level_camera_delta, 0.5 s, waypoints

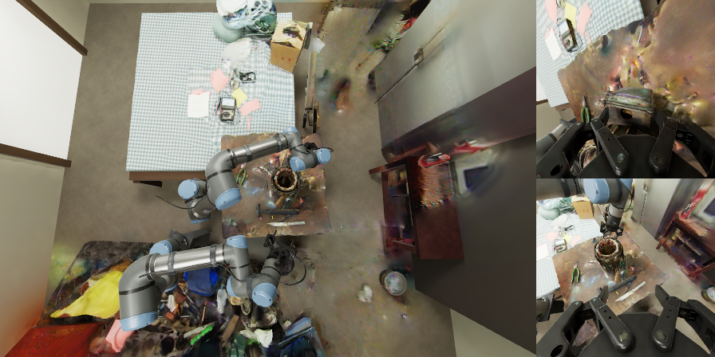R 76 967 -124, 30 78 54, 88 0 -48, 87. L 165 1229 291, -35 93 12, 88 37 -29, 84. Camera 1391, 0 99 15, 100 0 0

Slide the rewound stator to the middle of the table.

R500500500500500500501 L492500506500496501499
